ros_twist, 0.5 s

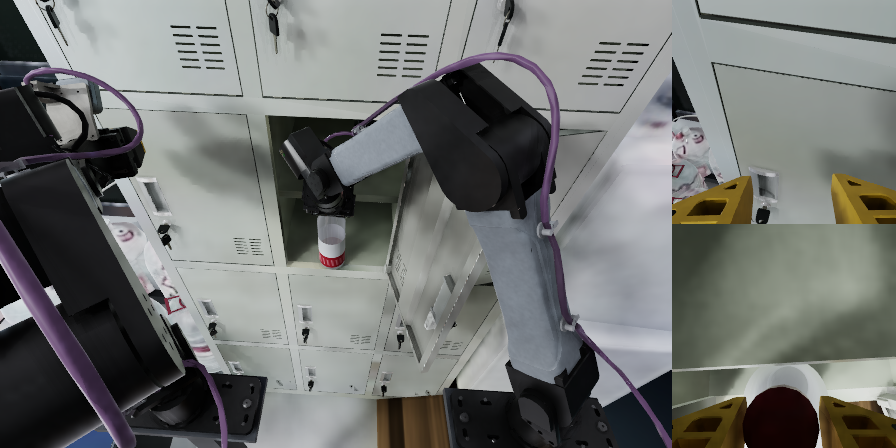R 410 58 -5, 62 -2 -78, -5 -100 -1, 33. L 308 387 201, 93 17 -32, 20 -98 8, 35. Camera -143 25 525, 68 3 -73, 6 -100 2

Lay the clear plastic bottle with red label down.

right_twist: {linear: {x: -0.052, y: 0.040, z: 0.022}, angular: {x: -0.11, y: -0.68, z: -0.38}}
right_gripper: {position: 0.000}
left_twist: {linear: {x: 0.000, y: 0.000, z: 0.000}, angular: {x: 0.00, y: 0.00, z: 0.00}}
left_gripper: {position: 0.035}
